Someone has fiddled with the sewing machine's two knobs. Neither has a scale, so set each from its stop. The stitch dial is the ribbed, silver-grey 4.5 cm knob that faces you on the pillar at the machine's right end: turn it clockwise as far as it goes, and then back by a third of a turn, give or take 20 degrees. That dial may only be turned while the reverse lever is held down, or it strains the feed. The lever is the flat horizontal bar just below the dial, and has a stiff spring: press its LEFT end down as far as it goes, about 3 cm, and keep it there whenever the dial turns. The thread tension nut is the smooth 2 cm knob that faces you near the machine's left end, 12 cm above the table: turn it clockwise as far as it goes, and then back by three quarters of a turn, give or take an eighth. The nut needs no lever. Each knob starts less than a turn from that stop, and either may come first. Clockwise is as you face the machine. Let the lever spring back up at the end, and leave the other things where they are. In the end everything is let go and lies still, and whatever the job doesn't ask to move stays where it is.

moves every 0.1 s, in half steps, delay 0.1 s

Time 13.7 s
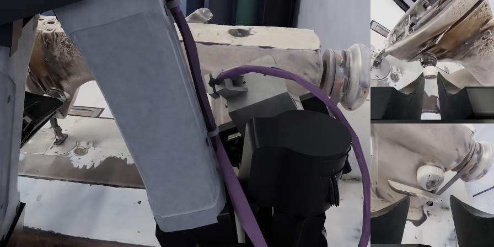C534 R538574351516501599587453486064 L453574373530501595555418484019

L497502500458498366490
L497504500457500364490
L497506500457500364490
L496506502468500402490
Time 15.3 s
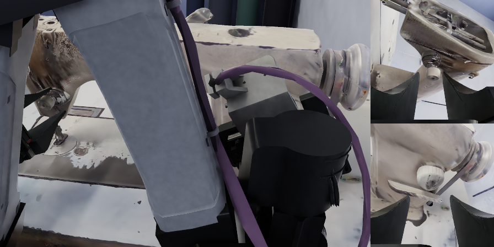C534 R538574351516501599587453486064 L452575373530501595459410514036

L501496496497524503500
L500498497513524545500
L500488497531518581500
L503486494545514613500
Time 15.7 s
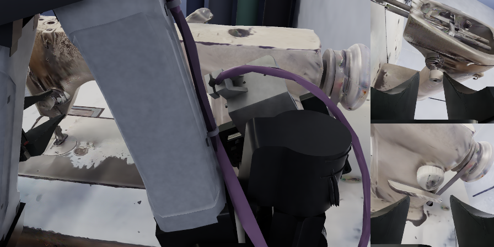C534 R538574351516501599587453486064 L452576374535504594470406515037

L501488493554512630500
L496488496559510637500
L494492497560508641500
L494492497561508644500
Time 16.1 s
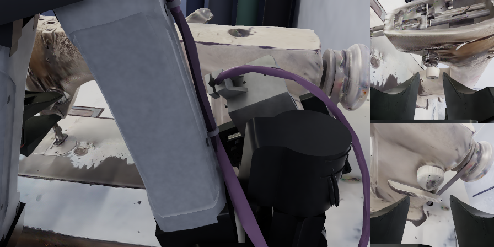C534 R538574351516501599587453486064 L453575373537504593532405492037

L499482499563508641500
L499478499563508641500
L497478497563508641500
L493474499563506641500
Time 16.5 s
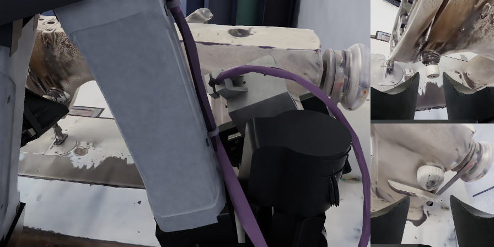C534 R538574351516501599587453486064 L455576373539505592583455468037

L492474500563506641500
L492478500565504642500
L492486500565504645500
L492494500565502648500
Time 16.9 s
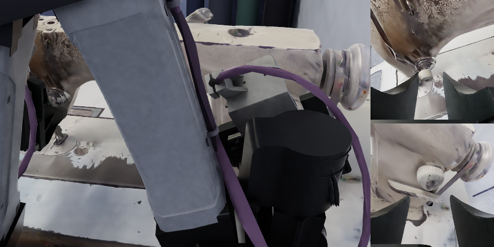C534 R538574351516501599587453486064 L456575372539504592588527461037

L493490502563502646500
L494484500562502645500
L497482500563504643500
L501482496545504602500
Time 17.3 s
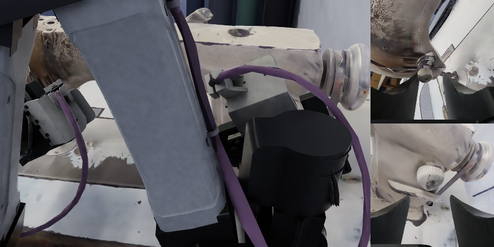C534 R538574351516501599587453486064 L455577373538504592544587478037

L504484496528504564500
L504484496514502529500
L507486495508502512500
L507490495506502505500
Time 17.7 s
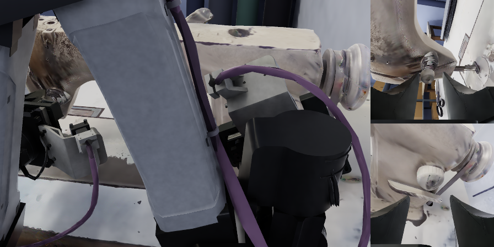C534 R538574351516501599587453486064 L454577373538504592511599491037

L507492495
L504494496
L501498499
hold
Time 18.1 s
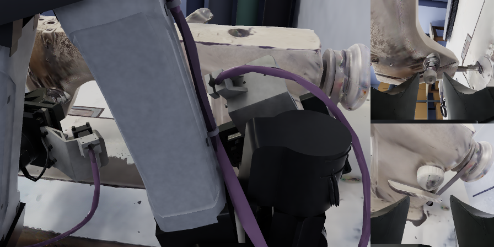C534 R538574351516501599587453486064 L455576373539503592508599493037

hold
L500500500499500499483
L500500500499500499483
L500500500499500499490
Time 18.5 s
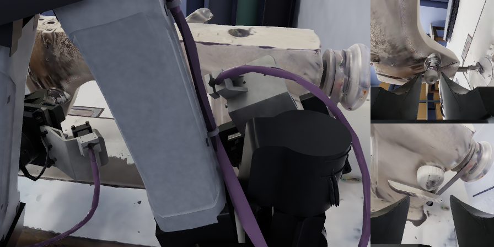C534 R538574351516501599587453486064 L455576372539502592509599494025

hold
hold
hold
L500502500499502499480
L500500500499500499480
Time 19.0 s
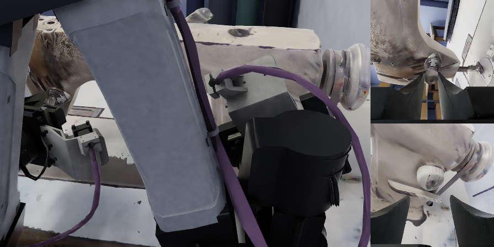C534 R538574351516501599587453486064 L455575372538502592509599494021

L500500500499500499480
hold
hold
L500500500483500462490
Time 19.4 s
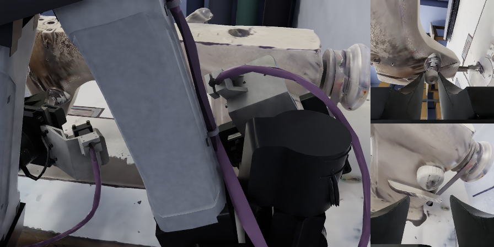C534 R538574351516501599587453486064 L455575373538503592509599493021

L500500500468500426490
L500500500456500394490
L500502500452498379490
L500502497450500374490
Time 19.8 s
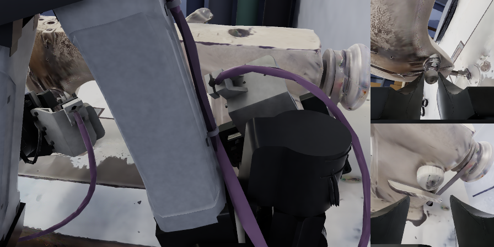C534 R538574351516501599587453486064 L455575372538503593540589481021

L501502496449502373490
L501502496447502372490
L501504496447502372490
L503504494447502372490
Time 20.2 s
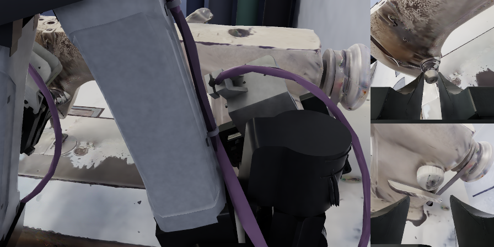C534 R538574351516501599587453486064 L455573373537503593584541465021

L503504494449502373490
L504504496449502373490
L504504496447504375490
L504504496447504375490
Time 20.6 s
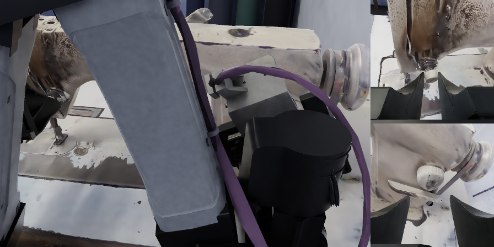C534 R538574351516501599587453486064 L454573373537502593590473465021

L505504494447504375490
L505504494447504375490
L505504494449504373490
L505504494449504373490
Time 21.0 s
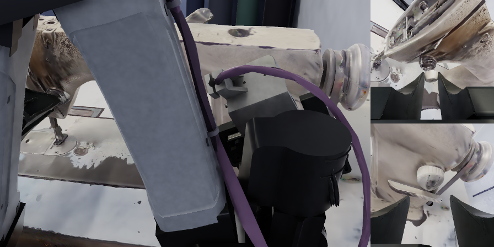C534 R538574351516501599587453486064 L452573373537503593554418481020

L505504494447504375490
L504504496449504376490
L504504496449504376490
L504504496463506411490
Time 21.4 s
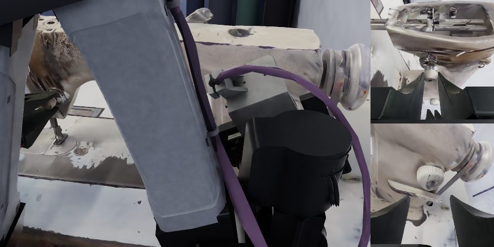C534 R538574351516501599587453486064 L452573374536502593493400505020

L504504496477506448490
L504502498489504476490
L504502498497504489490
L503502500
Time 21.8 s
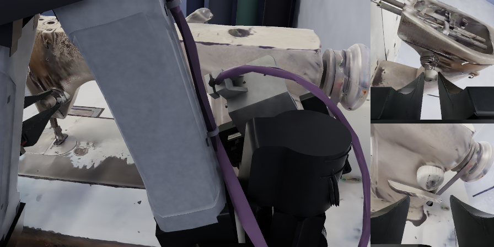C534 R538574351516501599587453486064 L451574374538503593465408517021

L504504498
L506504497
L504504498
L504504498
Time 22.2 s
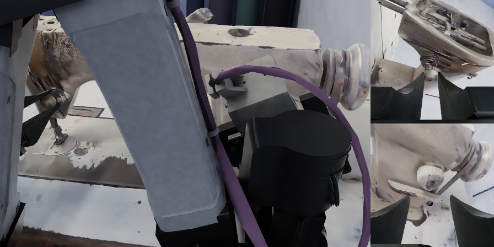C534 R538574351516501599587453486064 L451574374538503592462409518021

L506502497502502504490
L504502496500502506490
L504502498500502506490
L503502500502502504517
L504502498502502504517
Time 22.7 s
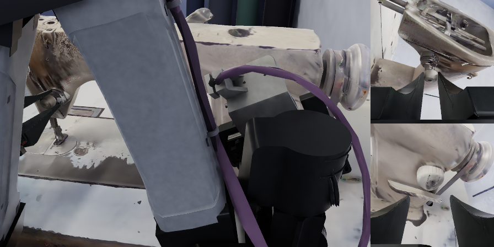C534 R538574351516501599587453486064 L451574374538502592461410518021

L503502497500502506514
L496502502
L492496506
L492492506501494496500
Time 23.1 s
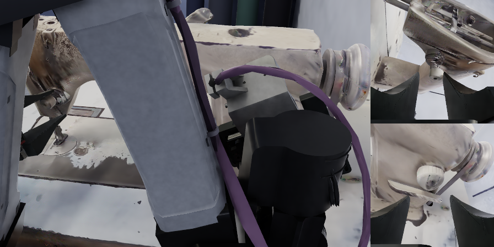C534 R538574351516501599587453486064 L453575373541504591465408520037

L487492482505500513500
L480492457508508527500
L478492450513514539500
L484488455516518542500
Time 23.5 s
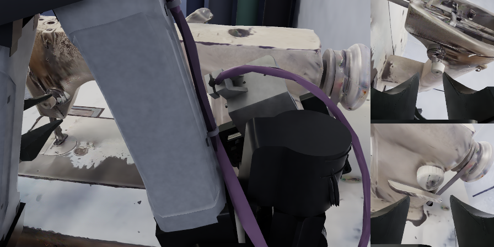C534 R538574351516501599587453486064 L452575369544506590474405519037

L494492465519518545500
L503494467519522545500
L513496468521526544500
L519496471523528543500
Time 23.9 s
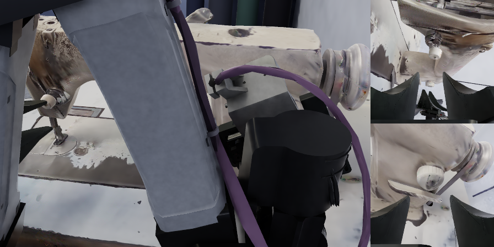C534 R538574351516501599587453486064 L452574364550509586498401512037

L524498474524528544493
L530494476524528544493
L540484480527530539488
L550472481528530534492
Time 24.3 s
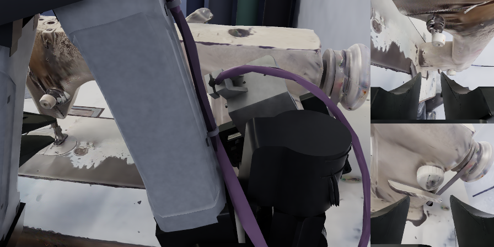C534 R538574351516501599587453486064 L456576361559515580524403500028

L555476485531530534488
L555476491531530534492
L558476494532530533490
L559480495532530533494
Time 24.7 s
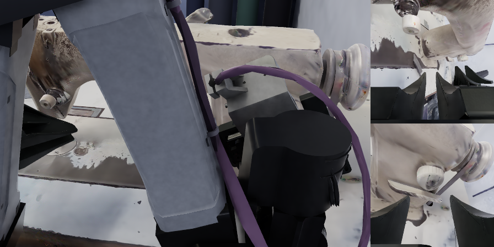C534 R538574351516501599587453486064 L463575358566517573540409485015

L564482496534530534488
L565492498535530535492
L568500497535532535500
L568504497535532535500
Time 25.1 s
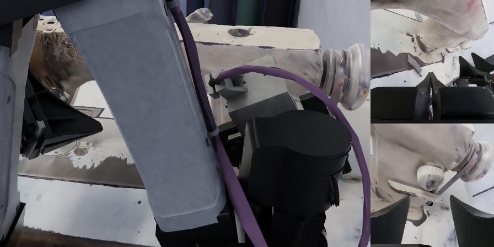C534 R538574351516501599587453486064 L475571357575518564551423462000

L571502500537532534500
L572498502538532530500
L571498503539532528500
L571500503541532530500
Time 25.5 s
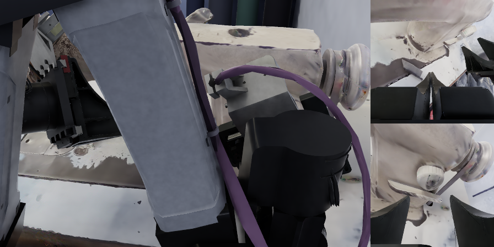C534 R538574351516501599587453486064 L487571356581521554555441441000

L572502504541532530500
L574500506541532527500
L572500507542532525500
L571500509541532524500
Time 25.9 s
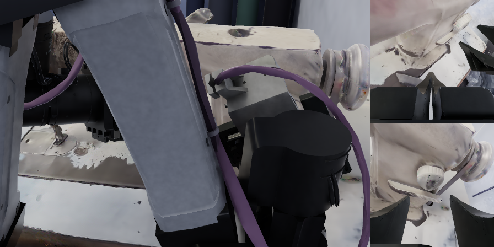C534 R538574351516501599587453486064 L499571355586524545551462423000

L547502508530524517500
L543500510529522513500
L540502510526520513500
L544504511524520512500
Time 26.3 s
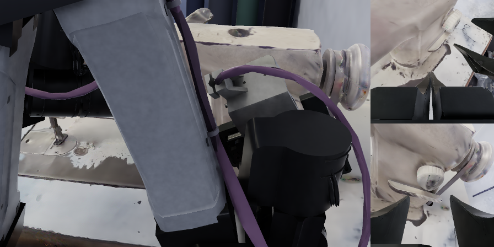C534 R538574351516501599587453486064 L508570355589526537542480412000

L530506509519514509500
L526504510516512506500
L523504510516512506500
L524504512513512507500
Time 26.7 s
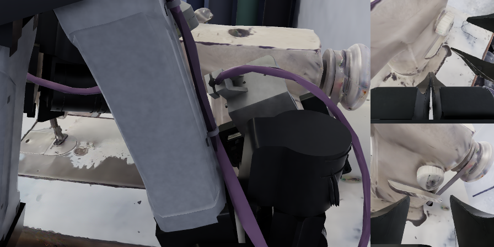C534 R538574351516501599587453486064 L513570355591526532535491407000

L522506512513510507500
L522506512512510505500
L520506511512508505500
L520508511510508504500
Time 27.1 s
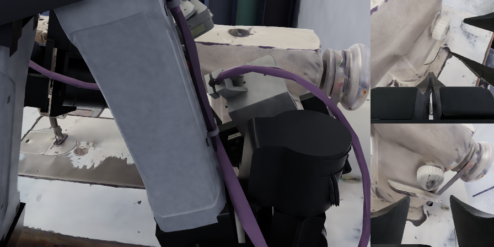C534 R538574351516501599587453486064 L516570355592527529530498405000

L515508511507504504500
L509508511
L505506510
L505504510
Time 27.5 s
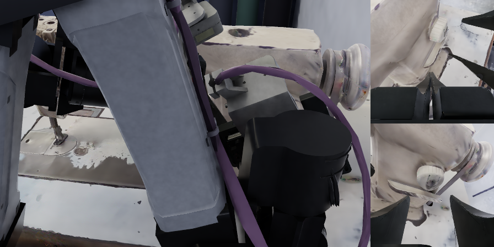C534 R538574351516501599587453486064 L517570355592528527528502404000

L505506510
L505506510
L503506508
L500506506
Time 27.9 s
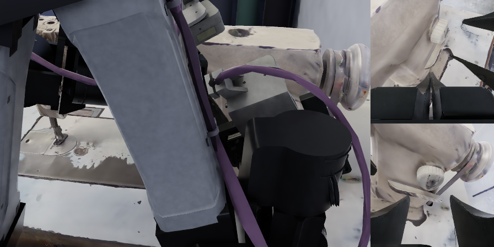C534 R538574351516501599587453486064 L518570356592528527528502404000

hold
hold
hold
L524502509499500499514
L547504519499500499508
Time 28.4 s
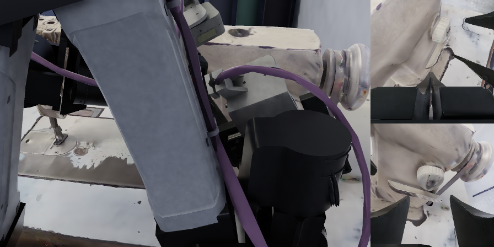C534 R538574351516501599587453486064 L518571357592528527528502404001

L550512519499500499505
L539520514
L523526505
L514526499
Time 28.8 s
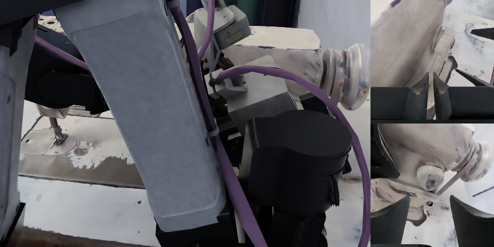C534 R538574351516501599587453486064 L526573360592528527528502404007

L507530498
L506528500
L504518498
L499520499
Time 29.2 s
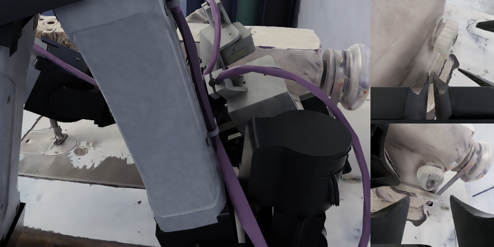C534 R538574351516501599587453486064 L527578360592528527528502404007

L497522497
L494528497
L490538496
L488548495497500506500
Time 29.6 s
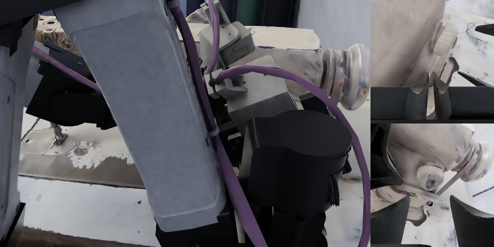C534 R538574351516501599587453486064 L528577360593525527528502404007

L487552496499500507500
L487550496499500507500
L487542496497500506500
L487542496499500507500
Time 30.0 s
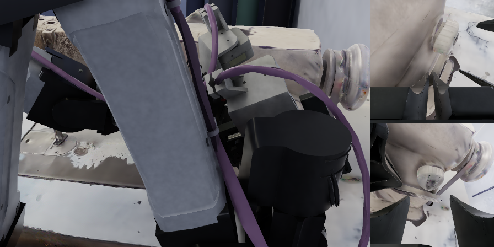C534 R538574351516501599587453486064 L528579360593524527528502404007

L487542496497500509500
L487542496497500509500
L487542496499500507500
L487542496497500509500
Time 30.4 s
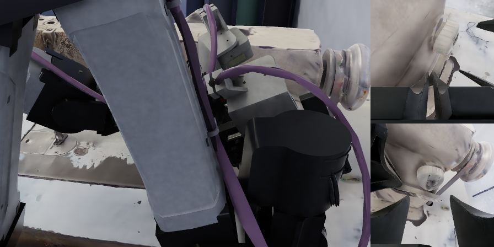C534 R538574351516501599587453486064 L528579360593524527528502404007

L487540496496500510500
L487540496498500511500
L487540496498500511500
L483564495498500511500
L476588494498500511500
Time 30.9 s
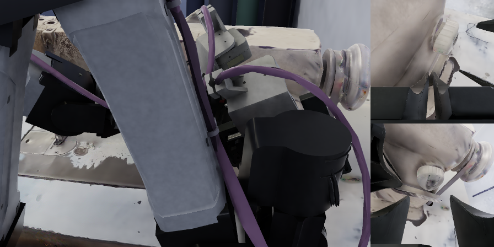C534 R538574351516501599587453486064 L528579360594522527528502404007

L471606493496500513500
L469624493495500517500
L471622493494500521500
L473630494494500524500
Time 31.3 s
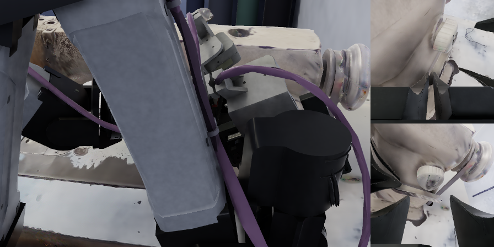C534 R538574351516501599587453486064 L527579360595515528528501404007

L473638494494500527500
L473646494493500529500
L476648494493500529500
L476642494493500529500
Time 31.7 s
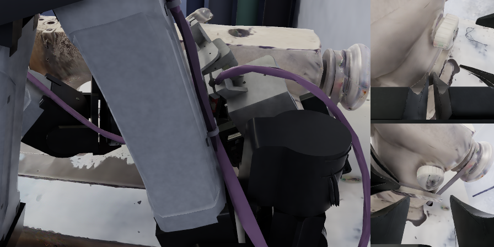C534 R538574351516501599587453486064 L527581360595513528528501404006

L476642494493500529500
L477642495493500529500
L477642495493500529500
L477638495493500529500
